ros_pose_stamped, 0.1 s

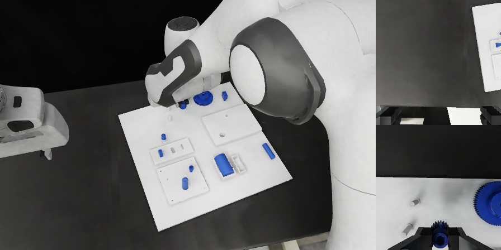R 595 -98 57, 1 0 -100, 20 -98 0, 15. L 328 249 298, -1 -2 -100, 2 -100 2, 78. Camera -8 16 796, 57 -12 -81, -21 -98 0
right_pose: {position: {x: 0.5953, y: -0.0978, z: 0.0573}, orientation: {x: -0.995, y: -0.099, z: -0.006, w: 0.002}}
right_gripper: {position: 0.0146}
left_pose: {position: {x: 0.3281, y: 0.2492, z: 0.2983}, orientation: {x: 1.000, y: 0.012, z: -0.006, w: 0.009}}
left_gripper: {position: 0.0780}

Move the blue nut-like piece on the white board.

right_pose: {position: {x: 0.6090, y: -0.0797, z: 0.0661}, orientation: {x: -0.996, y: -0.087, z: 0.001, w: 0.000}}
right_gripper: {position: 0.0000}
